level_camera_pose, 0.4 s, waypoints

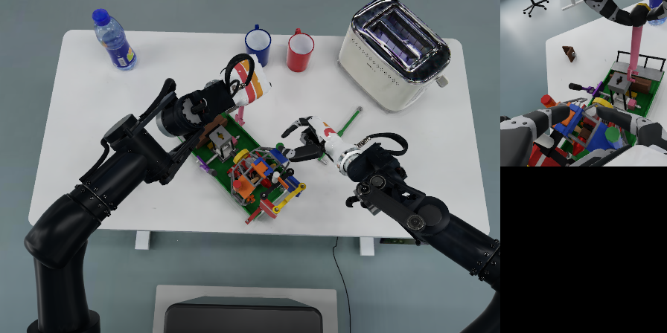R 67 761 286, -87 49 6, 23 29 93, 25, tips -8 108 204, -9 156 207, -16 119 145, -37 123 145, -55 128 144. L -14 742 379, -19 96 21, 78 2 62, 19, tips -16 125 183, -11 172 183, 1 134 131, 21 141 129, 39 150 128. Camera 1023, 0 96 29, 100 0 0
R517690321413549506523529593025t500500500i500500500m500500500r500500500l500500500 L496685345481596521578502562019t500500500i500500500m500500500r500500500l500500500

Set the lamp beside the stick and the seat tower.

R537694315423564500504505600030t500501500i500499500 L492711347490596525579493560000
